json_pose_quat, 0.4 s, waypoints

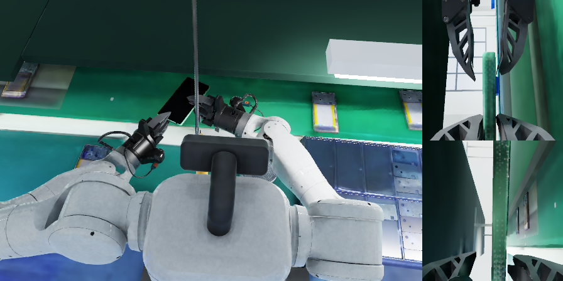R 480 116 152, 40 92 1, 0 1 -100, 29. L 433 177 149, 87 -50 0, 0 0 -100, 8. Camera -246 -12 1044, 56 5 -83, 10 -100 0
{"right": {"position": [0.480, 0.116, 0.152], "rotation": [0.695, -0.689, 0.146, -0.143], "gripper": 0.029}, "left": {"position": [0.433, 0.177, 0.149], "rotation": [0.355, -0.352, 0.612, -0.612], "gripper": 0.008}}

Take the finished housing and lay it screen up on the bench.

{"right": {"position": [0.482, 0.117, 0.153], "rotation": [0.693, -0.691, 0.146, -0.144], "gripper": 0.000}, "left": {"position": [0.432, 0.177, 0.149], "gripper": 0.000}}
